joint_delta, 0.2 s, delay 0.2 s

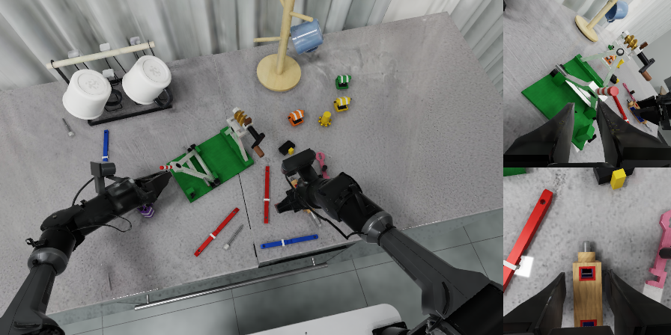R joints 19 98 -65 -5 38 13, 370 -162 20, 37 10 -92, 25 -97 -1, 41. L joints 2 110 -67 -92 59 77, 447 146 81, 47 -81 -34, -49 -56 67, 22. Camera 141 -2 759, 39 -7 -92, -20 -98 -1

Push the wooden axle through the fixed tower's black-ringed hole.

R501507504492487508501 L500500500500500500502
